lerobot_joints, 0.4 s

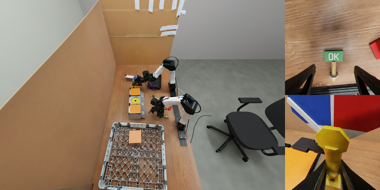R joints -6 104 44 42 -19 -8, 482 -249 143, 93 22 -29, 24 -97 3, 23. L joints -34 93 52 -54 4 -24, 188 104 54, -12 -2 -99, -17 -98 4, 71. Camera 379 622 1060, 0 -61 -79, -100 0 0
{"right_j1.pos": -5.7, "right_j2.pos": 103.6, "right_j3.pos": 43.6, "right_j4.pos": 42.2, "right_j5.pos": -18.9, "right_j6.pos": -7.9, "right_grip.pos": 25, "left_j1.pos": -34.5, "left_j2.pos": 92.9, "left_j3.pos": 51.6, "left_j4.pos": -53.9, "left_j5.pos": 4.4, "left_j6.pos": -23.8, "left_grip.pos": 77}

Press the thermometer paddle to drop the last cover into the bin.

{"right_j1.pos": -5.8, "right_j2.pos": 107.1, "right_j3.pos": 43.5, "right_j4.pos": 43.7, "right_j5.pos": -19.4, "right_j6.pos": -8.5, "right_grip.pos": 0, "left_j1.pos": -34.5, "left_j2.pos": 92.9, "left_j3.pos": 51.6, "left_j4.pos": -53.9, "left_j5.pos": 4.4, "left_j6.pos": -23.8, "left_grip.pos": 78}
